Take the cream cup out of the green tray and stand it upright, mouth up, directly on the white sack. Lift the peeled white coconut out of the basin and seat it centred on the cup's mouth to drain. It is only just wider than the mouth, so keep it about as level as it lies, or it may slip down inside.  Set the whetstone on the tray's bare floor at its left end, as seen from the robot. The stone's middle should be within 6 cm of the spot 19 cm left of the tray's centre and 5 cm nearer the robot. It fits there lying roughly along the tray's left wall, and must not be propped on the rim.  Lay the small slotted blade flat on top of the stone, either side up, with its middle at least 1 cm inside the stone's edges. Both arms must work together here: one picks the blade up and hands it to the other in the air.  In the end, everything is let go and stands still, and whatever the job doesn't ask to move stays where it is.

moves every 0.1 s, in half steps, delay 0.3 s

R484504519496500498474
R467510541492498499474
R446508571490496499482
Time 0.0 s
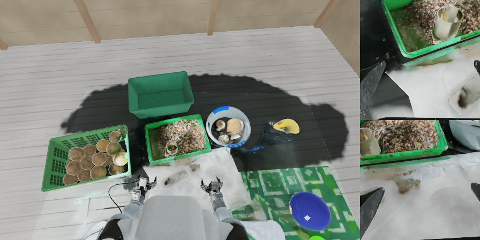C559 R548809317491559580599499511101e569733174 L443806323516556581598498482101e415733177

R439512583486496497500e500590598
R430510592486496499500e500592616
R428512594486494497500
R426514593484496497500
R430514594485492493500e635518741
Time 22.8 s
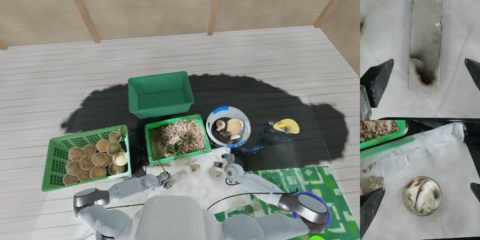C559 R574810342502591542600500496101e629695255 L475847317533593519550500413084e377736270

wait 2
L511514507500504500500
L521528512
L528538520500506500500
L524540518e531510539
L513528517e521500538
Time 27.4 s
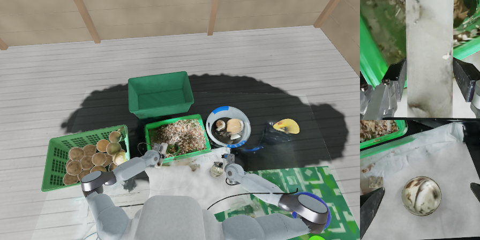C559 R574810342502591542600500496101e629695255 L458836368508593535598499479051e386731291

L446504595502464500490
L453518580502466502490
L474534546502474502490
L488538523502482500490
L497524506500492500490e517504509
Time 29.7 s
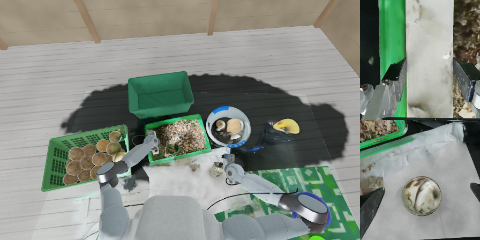C559 R574810342502591542600500496101e629695255 L441844396492593536598500522051e401734301

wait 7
L496520500
L494540501
L494556495
L495558490
L496538494
L496532494
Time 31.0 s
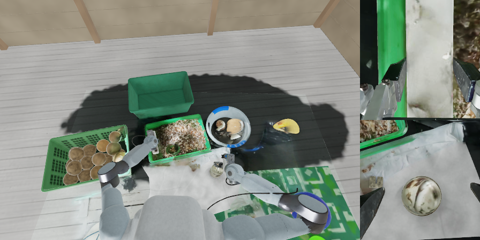C559 R574810342502591542600500496101e629695255 L441848397492592537598500522051e403735302

L500532498
L501532494
L499526494
L498516496
L500516496
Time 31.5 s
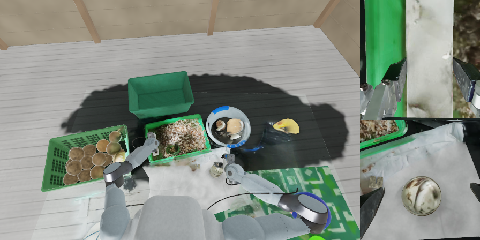C559 R574810342502591542600500496101e629695255 L440856397492593537598500522051e408737302

L504518496
L503520494
L501520494
L502518496
L502512496
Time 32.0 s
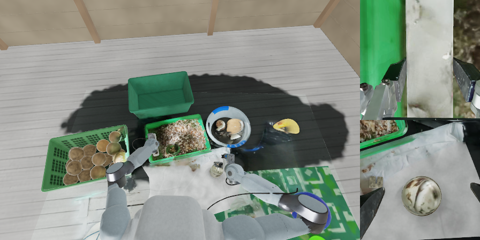C559 R574810342502591542600500496101e629695255 L440860397492593537598500522051e411739302

L502506496
L502504496
L502504496
L502504496
L502504496
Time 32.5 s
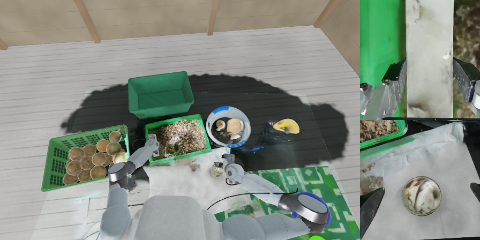C559 R574810342502591542600500496101e629695255 L440862396491593537598500522051e413739303

L502504498
hold
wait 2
L502500498500502500514
L502500498500502500511
L500500498500500500509
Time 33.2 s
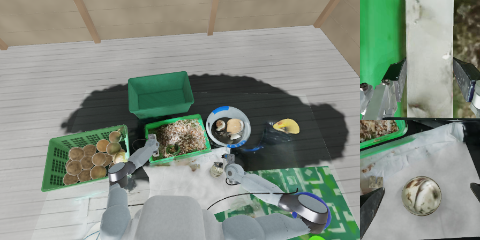C559 R574810342502591542600500496101e629695255 L440862396492593536598500522051e413739302

L498502498
L496504496
L496504496
L498504496
L500502496
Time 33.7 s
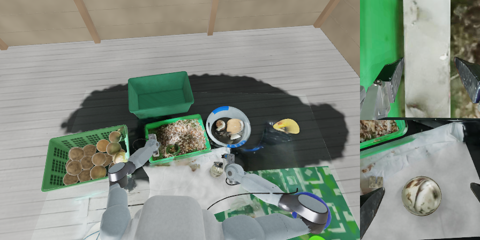C559 R574810342502591542600500496101e629695255 L440862396492593537598500521061e413739302

L500502496
L500502496
L500502496
L500502496
L500502496
L500502498
L498502498
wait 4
R476506496500502500491 L500480498
R453514490500502500491 L500456498
R414526479498500502482 L502424504
R399534474498502500482 L509404507
R387534473498502500482 L513398509
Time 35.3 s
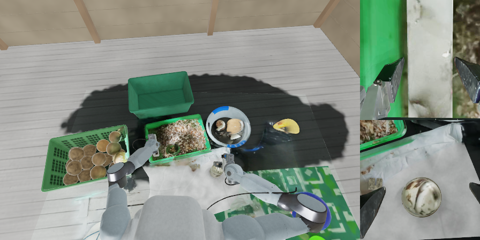C559 R572810342503590543600499495096e628697257 L439860395491593536598501522061e410738302

R387536471498502502482 L515402507
R394544475498502502482e449588538 L513424507
R400552480498502500488e440594531 L511444507
R427566496500504500495 L506472501
R451576510 L502488504
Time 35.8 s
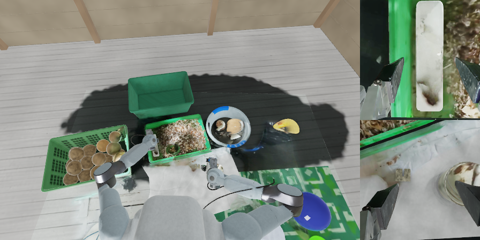C559 R547818337504590543600499492067e620712270 L439839395491593536598501522061e398732301

R484586519500504500500 L500496502
R496590524498504500500
R508590527 L498498502
R507588530500504498500e460546497
R510572521e467540493 L498496502e495484508
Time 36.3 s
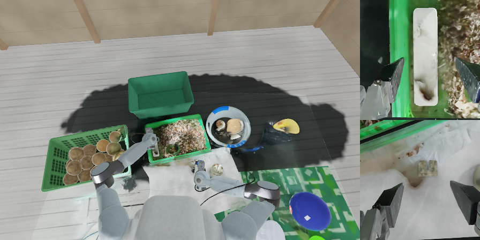C559 R532836339504590543599501490059e607729277 L440834396492593537598500521061e396730301

R507556513 L498496502e495484510
R505526510 L497496506
R500508504 L500498504
hold
R496500500
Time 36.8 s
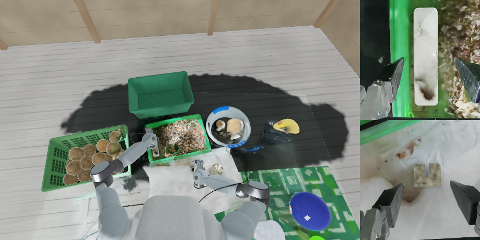C559 R534853344506591542599500488058e599737277 L440834396492593536598501521061e396729302

R494500501
R494500501
R496500498
hold
hold
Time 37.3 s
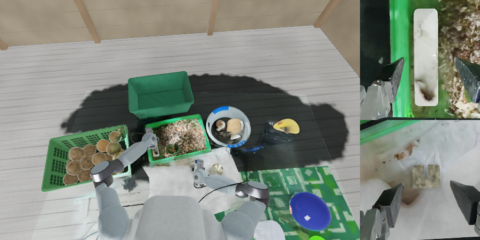C559 R534853345506591542599499487058e599738277 L440834396492593537598501521061e396729302

R501516506500504500500
R503528512
R505532512
R507524509500504500500
R503520508
R501516506
R502514506
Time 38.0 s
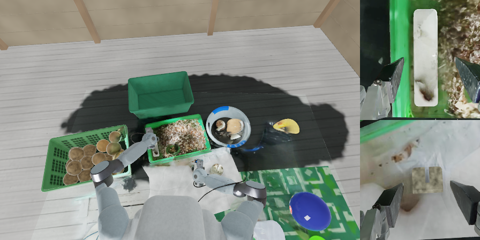C559 R534858347506591542599500486058e596740278 L440834396492593537598500521061e396729302

R501514506
R499516506
R500516504
R502510502
R500504500
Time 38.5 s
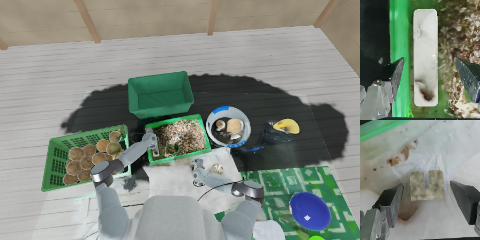C559 R535862349507590542599500485058e594741278 L440834396492593537598500521061e396729302

hold
hold
hold
hold
hold
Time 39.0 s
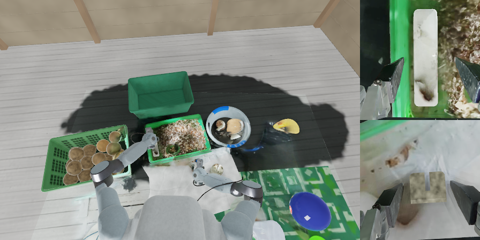C559 R535863349507590542599500484058e593742279 L440834396492593537598500521061e396729302

R500502500
R500502500500500500492
R500500498500500500492
R500500498500500500484
R500502498500500500484
R500502498498500500484
R502502496498500500484
R502502496498500500492
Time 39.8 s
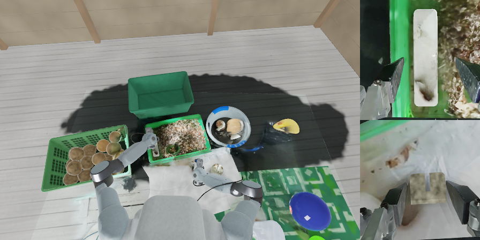C559 R535863349507590542599500485046e593742279 L440834396492593537598500521061e396729302

R502502498500500500492
R502502498500500500492
R502502496
R502502496
R502502496
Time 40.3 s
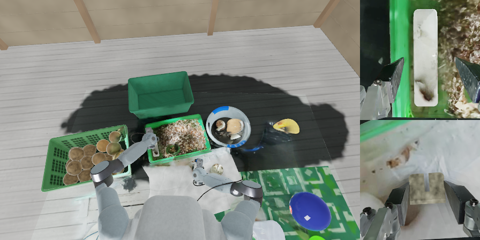C559 R534863349507590542599500485043e594741278 L440834396492593537598500521061e395728301

R502502496
R502502496
R502502496
R502502498
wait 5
R501474494500500504490 L513476491497496488500
R499448490503498508490 L527454482494494478500
R493410493509494513490 L534424477493490470500
R486384499514492519490 L548408472491488463500
R478372506518488527490 L556400469490486459500
R470370507521486530490e571444440 L553400467491486461500
R471376509521486534490e565446432 L555402465491486461500
R467384509523484538490 L555402465490486459500
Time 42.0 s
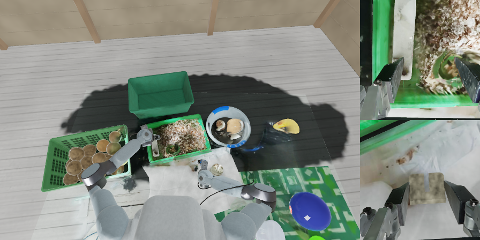C559 R535847345495588547599511490043e606732272 L450818390513595530592478531061e387725297

R471394516525484538490 L555408459490486459500
R471404516523484538490 L556412455490486459500
R475412518523484538490 L562416451490486459500e482522451
R478418520525484536490 L564418448490486459500e487536447
R482424522525484536490 L567424440488486457500
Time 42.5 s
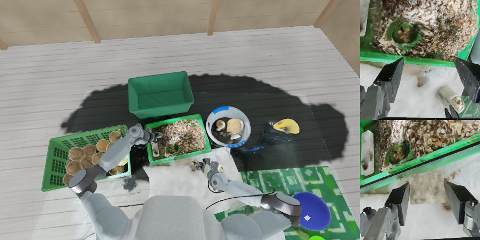C559 R527819346460570559590543509043e621718259 L465794381544586525572449547061e378722289

R480424524523484536490 L565428438488486459500
R484424525523486534490e495516488 L567434434489486461500e535596417
R482422526523486536490e489526491 L576436427488486457500e564622402
R480424524523486538490 L572440430490486457500
R482424526525486536490 L565446432491486461500
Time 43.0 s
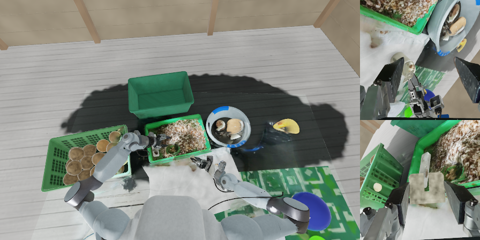C559 R519798349430538561566567534043e624714254 L482773367570567525542433561061e376731275

R480426524525486536490 L552456447493490470500e562564423
R480424524523486536490 L539468459494492478500e559550439
R482428526523486534490 L514484481497496490500
R482428528523486532490 L503496492
R486444523518490527490 Le543526486
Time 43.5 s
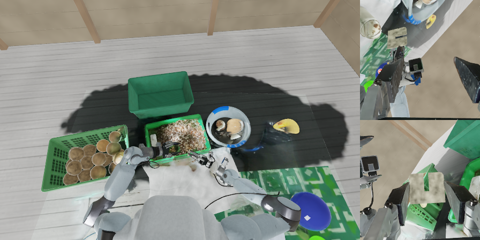C559 R512778352415498553533576556043e619723256 L499760352585543529512429570061e392753255

R492458521514494519490e469536513 Le557534483
R497476514507498507490e482520502
R503488510 L494500501
R502494506
R501494506
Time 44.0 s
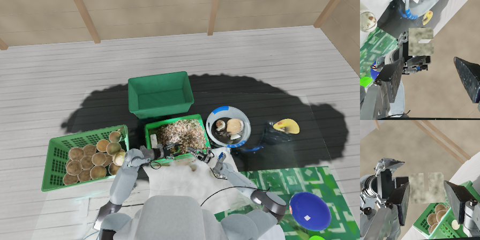C559 R508765355414471541509572569043e611733262 L501759350586541530509430571061e401759250

R501494506
R501494506
R501494506
R501492506
R498494504
R498496502
R498496502
R498496502
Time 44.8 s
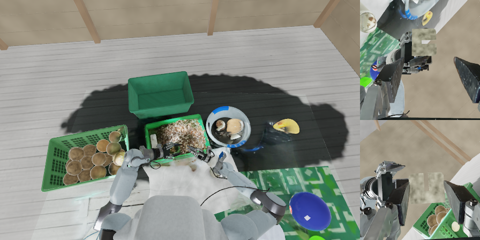C559 R508764356414471541509571569043e610734261 L500759350586541530509430570061e402759250

R498496502
R498496502
R498496502
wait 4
L514510505
L525516508
L531514507e560526499
L523510508e564526497
L519506508
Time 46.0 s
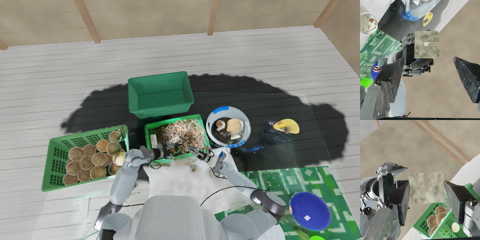C559 R508764356414471541509571570043e610734261 L501760351586542530509430570061e403760250

L513508509
L515506507
L517504507
L517506507e522508502
L516504505e522506502
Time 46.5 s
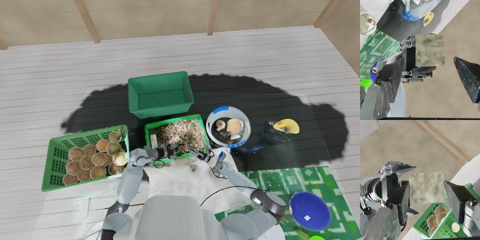C559 R508764356414471541509571570043e610734262 L506763352586541530510430570061e412763250

L508500503500500498494
L504500504500500498494
L504498504500498498487
L502498502500498500487
L502498502500500500487
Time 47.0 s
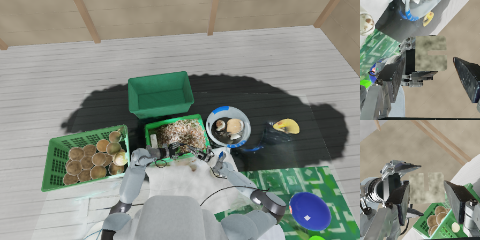C559 R508764356414471541509571570043e610734262 L508764353586541530509430570058e415764251

L502498500500500500487
L502498502500500498487
L502498500500500498487
L502500500500500500487
L502500500500500500494
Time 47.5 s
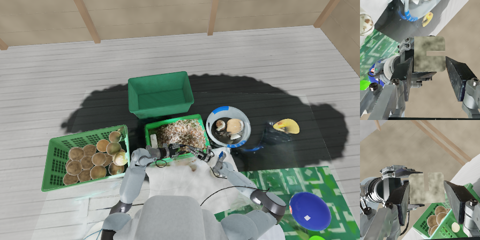C559 R508764356414471541509571570043e610734262 L508764353586541530509429570038e415764250

L504500500500500500494
L504500500500500500494
L502500500500500500504
hold
hold
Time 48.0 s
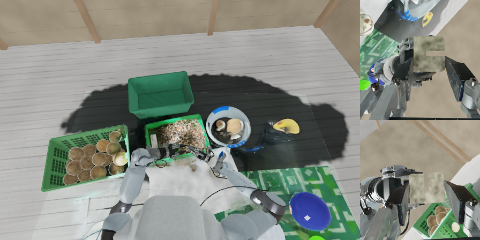C559 R508764356414471541509571570043e610734262 L508764353586541530509429570037e415764250

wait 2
R502500500500500502522
R502500500500500502522
R500502498500500500516
R500502498500500498505
hold
R502504498
R502504498
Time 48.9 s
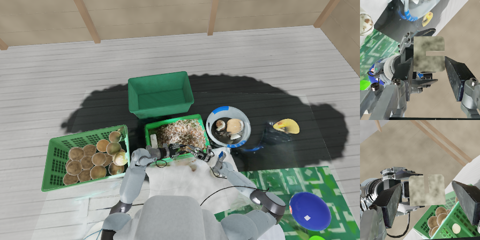C559 R508763356414470542509571570063e610734262 L509764353586541530509429570037e415764251

R502504498
R502504498
R502504498
R502504498
R502504498
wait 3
R519506490 L485516509503502510500
R539514481 L469534519506506520500
R558524475 L450554528511508531500
R566524472 L439566535515508539500
R554520477 L435568536516510543500
R541516485 L435570536514512543500
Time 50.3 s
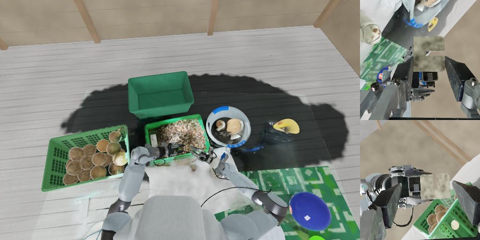C559 R513765353414470541509571570063e611733260 L504769356582548530518429568037e412763254

R519506492e499506486 L435570538515512541500
R508502499e497508490 L433572538516510543500e455470536
L435572536514510543500e455468534
L435572536514512543500
L437572535514512541500
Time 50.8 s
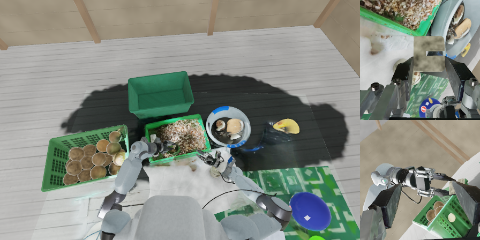C559 R524769349414471541510571570063e614731256 L487787366562572532550433554037e404758263

L435572534514510541500
L433572534514510541500e478478524
L435572534514510541500e478476526
L431572536514510543500
L434574532514512543500
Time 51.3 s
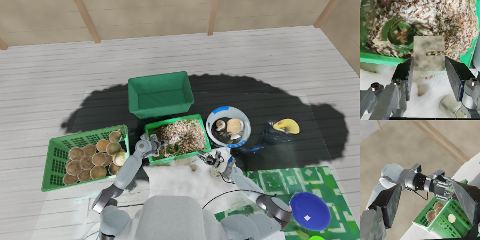C559 R524769349414471541509571570063e614732255 L470805376533586539578452540037e397753270

L434576532514512543500
L434578532512510541500
L440586531511508537500
L442596529511508533500
L457606518504504522500
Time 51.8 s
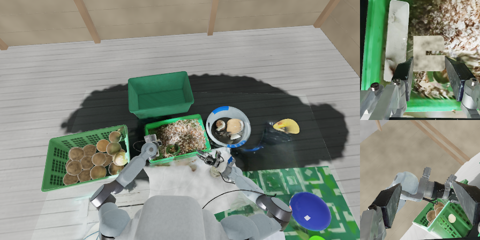C559 R523769349414471541509571570063e614732255 L452823386503586550595481527037e396750275

L469610513499502512500
L479590510499500506500
L480572504
Re496508494 L486546503
Re496508494 L492530501
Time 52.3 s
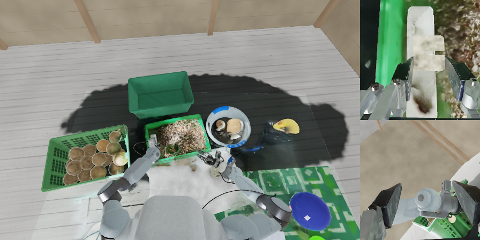C559 R523769349414471541509571570063e613732255 L442846393489582556598499521037e403751280

L496522500
L500522500
L498514498
L496506498
hold
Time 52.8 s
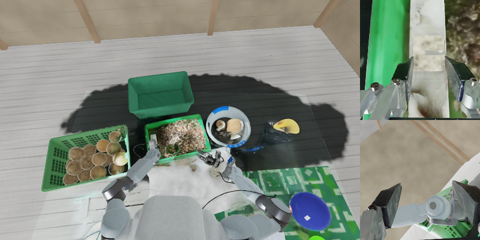C559 R523769349414471541509571570063e613733254 L441856393488582556598500522037e408752282

hold
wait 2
L498500500500500500515
L498500500500500500515
L498500500500500500511
hold
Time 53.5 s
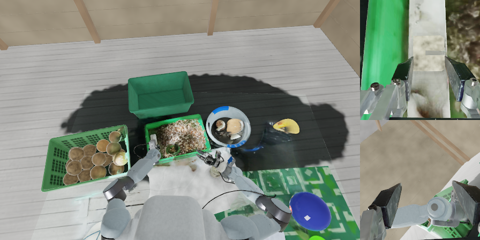C559 R523769349414471541509571570063e613733254 L441857393488582556598500522039e408753282

hold
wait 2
L500472498
L502446498
L509416485
L518400470
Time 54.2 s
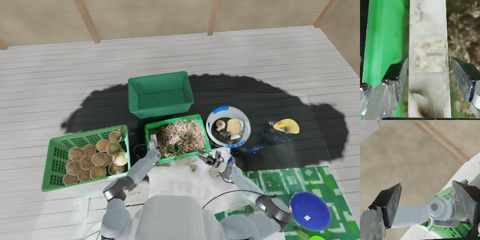C559 R523769349414471541509571570063e613733254 L440856393487582556598500522051e407752282

L523398460
L528400455e464498457
L525424460e477500466
L520446470
L509474485
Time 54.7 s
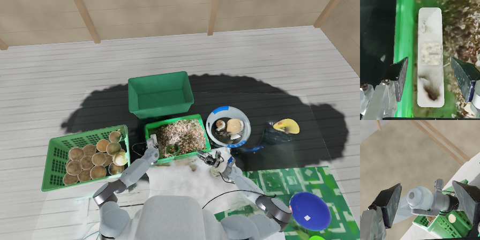C559 R523769349414471541509571570063e613733254 L440835387486582555597501523051e397750276

L505492494
L502500496
hold
hold
hold
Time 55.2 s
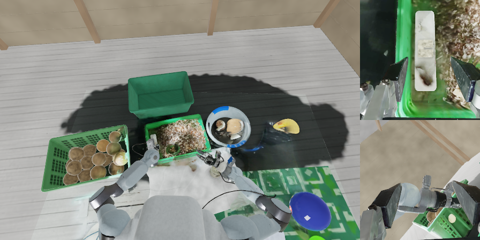C559 R523769349414471541509571570063e613733254 L443825382488582556598500522051e394750272

hold
hold
hold
hold
hold
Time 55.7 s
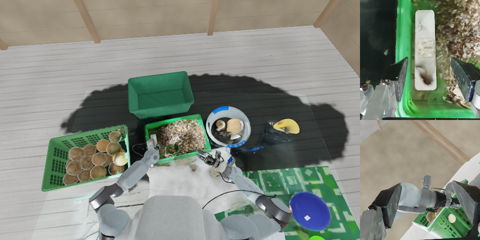C559 R523769349414471541509571570063e613733254 L443825382488582556598500522051e394750272

hold
hold
hold
hold
hold
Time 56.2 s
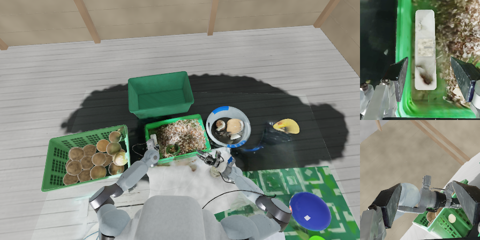C559 R523769349414471541509571570063e613733254 L443825382488582556598500522051e394750272

done
